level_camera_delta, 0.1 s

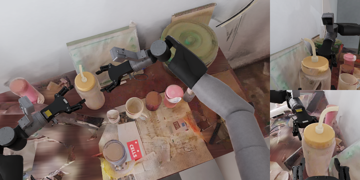R -131 751 344, -87 41 -28, -30 0 95, 69. L -226 754 286, 74 14 66, 67 0 -74, 70. Camera 933, 0 93 38, 100 0 0

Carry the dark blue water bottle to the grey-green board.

R504501495500500500501 L501502495502499498501
